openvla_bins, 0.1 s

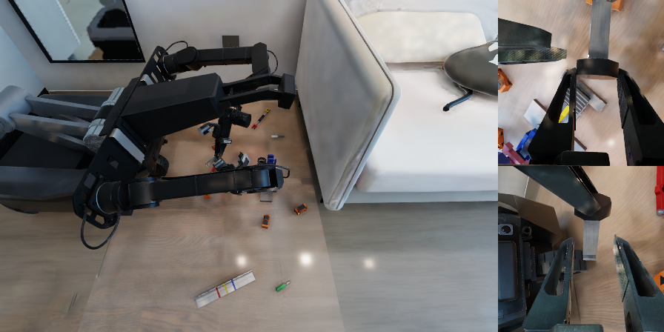R -128 -9 1018, -44 -42 80, 43 68 59, 31. L -130 -49 1053, -23 93 29, -49 -37 79, 30. Camera 980, 1 -61 -79

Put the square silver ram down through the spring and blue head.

125 125 134 128 127 129 74 128 128 128 128 128 128 0
